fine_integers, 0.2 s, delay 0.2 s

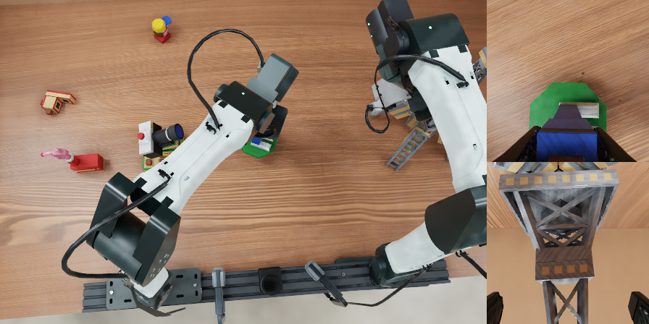R 319 -332 247, 12 -71 -70, 99 10 6, 82. L 331 -5 137, 36 -15 -92, -42 -91 -2, 24. Camera -4 50 883, 31 -1 -95, -7 -100 -1
31854,-33198,24693,16598,17860,-6284,8221,33096,-475,13743,29402,-6589,5987,2375

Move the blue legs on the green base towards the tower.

31847,-33204,24697,16602,17853,-6277,8202,26600,-1252,15237,26441,-11249,6560,714
